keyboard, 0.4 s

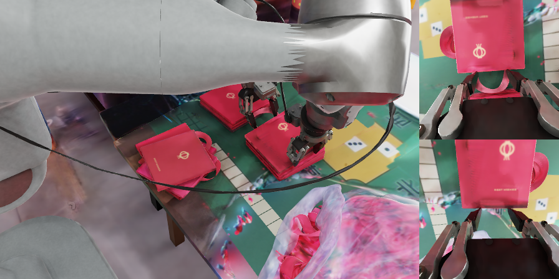R 229 721 614, 7 97 23, 84 -18 51, 62. L 147 733 750, 30 94 -17, -84 17 -51, 61. Camera 778, 0 73 68, 100 0 0

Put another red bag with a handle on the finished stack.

R> d7 f1 s13 x1 L> a8 f3 w13 x1
